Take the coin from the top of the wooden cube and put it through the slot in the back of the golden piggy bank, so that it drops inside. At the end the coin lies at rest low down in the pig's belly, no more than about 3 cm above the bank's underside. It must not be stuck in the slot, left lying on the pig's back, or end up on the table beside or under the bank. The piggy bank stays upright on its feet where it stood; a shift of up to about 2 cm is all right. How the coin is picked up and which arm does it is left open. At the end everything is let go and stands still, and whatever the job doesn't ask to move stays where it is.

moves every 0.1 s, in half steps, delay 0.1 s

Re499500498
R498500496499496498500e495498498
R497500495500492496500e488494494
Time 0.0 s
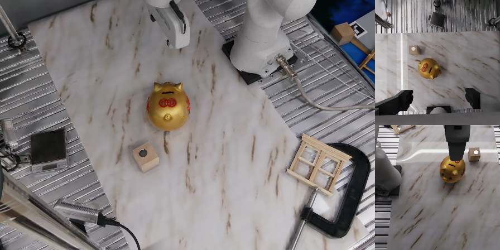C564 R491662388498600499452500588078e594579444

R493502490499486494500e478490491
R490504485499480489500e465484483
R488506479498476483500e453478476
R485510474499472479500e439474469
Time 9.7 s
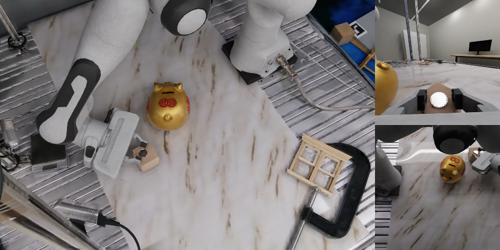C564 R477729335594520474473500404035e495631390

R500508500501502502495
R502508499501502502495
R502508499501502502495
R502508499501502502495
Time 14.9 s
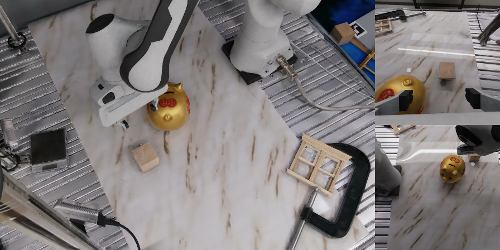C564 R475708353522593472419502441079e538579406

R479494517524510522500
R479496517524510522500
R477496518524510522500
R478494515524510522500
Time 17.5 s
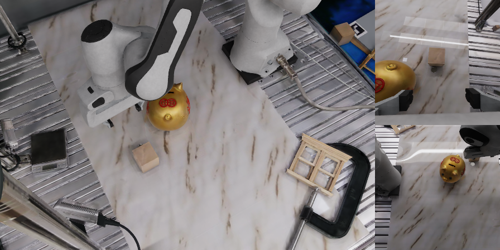C564 R465711353512597480420497440079e534582402

R471602434460472464500
R479602437460472464500
R482594440461474465500
R486574447466480472500
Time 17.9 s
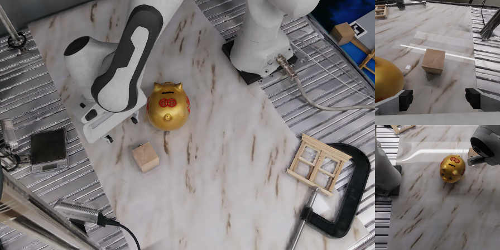C564 R463724348529590469428500431079e521591397

R491562449474486479500
R497550453481492487500
R501542455484496490500
R504536458486496494500
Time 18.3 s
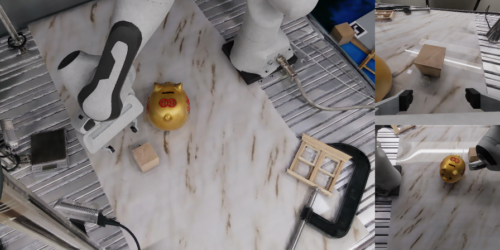C564 R463732345538585464432500427079e513598394

R501532464486498494500
R498530468487498495500
R496530469489498496500
R496530469489500496500
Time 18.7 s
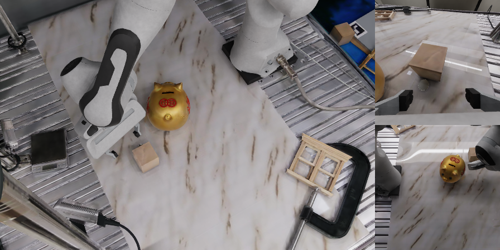C564 R464736343540584464433500426079e512601393

R496530469490500498500
R494526469488500499500
R491522473488500499500
R490518474488500499500
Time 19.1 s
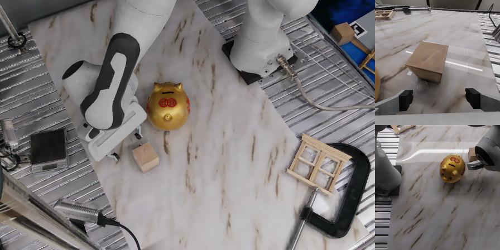C564 R465738342541584464433501426079e511602392

R491516476490500498500
R491514476490500498500
R491514476490500498500
R490514480491500500500
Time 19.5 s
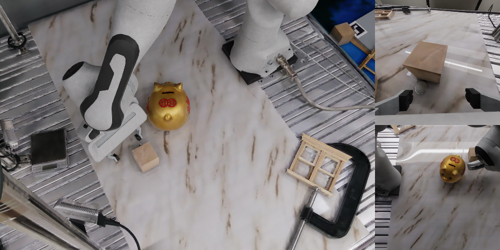C564 R465738341541583462432500426079e510603392

R494510487493500499500
R495506494
hold
R500496500
